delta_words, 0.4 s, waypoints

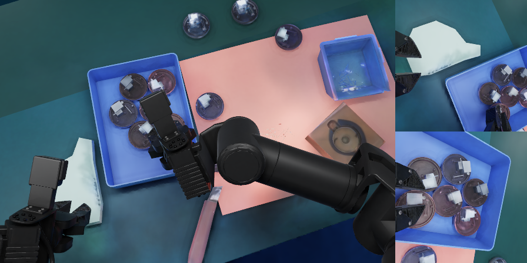R -69 991 272, -25 84 48, 89 0 46, 25. L -230 905 92, 6 94 33, 98 0 -19, 25. Camera 1046, 0 97 26, 100 0 0

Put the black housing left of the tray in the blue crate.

R right 4 up 14 near 2 tipaway 0 open 15 L right 0 open 1
